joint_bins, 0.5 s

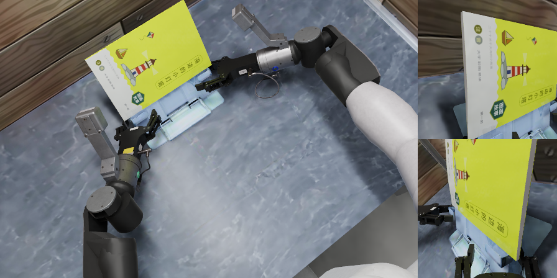R joints 33 33 -24 -43 37 18 64, 557 -210 51, 45 83 -35, 65 -56 -50, 62. L joints -23 13 38 -81 -47 32 5, 556 -29 58, 65 -57 -50, -45 -82 34, 67. Camera 184 52 965, 25 -19 -95, -60 -80 0

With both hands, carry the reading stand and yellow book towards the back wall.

120 140 133 117 132 132 132 254 136 136 124 111 124 134 132 245
